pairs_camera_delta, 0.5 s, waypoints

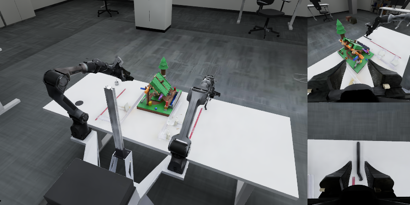R 379 -31 1435, 14 53 83, 93 23 -30, 35. L -148 -163 1247, 78 18 60, 42 57 -71, 60. Camera 926, -1 -78 -62

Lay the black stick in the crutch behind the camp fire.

R: position x=+5 y=+23 z=+35 rotation rx=+0.0 ry=-0.2 rz=+0.4 grip=+1 | L: position x=+0 y=+0 z=+0 rotation rx=-0.1 ry=+0.0 rz=+0.0 grip=+1
